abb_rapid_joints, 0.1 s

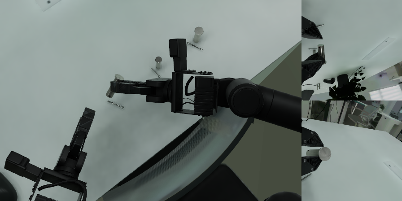R joints -4 -33 29 -107 -94 16 -22, 492 -58 113, 69 55 -47, -4 -62 -78, 19. L joints -5 41 -26 -111 107 25 20, 461 58 154, 60 -68 -43, 3 -52 85, 45. Camera 223 40 1002, 20 -15 -97, -61 -79 0
T_ROB_R: MoveAbsJ [-3.9,-33.4,28.5,-107.0,-93.6,15.7,-21.6], vmax, fine, tool0;
T_ROB_R: g_MoveTo 19.5;
T_ROB_L: MoveAbsJ [-5.0,40.7,-26.0,-110.9,107.5,25.1,19.7], vmax, fine, tool0;
T_ROB_L: g_MoveTo 45.3;

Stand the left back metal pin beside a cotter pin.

T_ROB_R: MoveAbsJ [-5.6,-34.4,31.1,-107.0,-85.8,17.3,-21.1], vmax, fine, tool0;
T_ROB_R: g_MoveTo 0.0;
T_ROB_L: MoveAbsJ [-5.9,44.8,-26.3,-112.9,102.8,27.7,17.6], vmax, fine, tool0;
T_ROB_L: g_MoveTo 46.2;
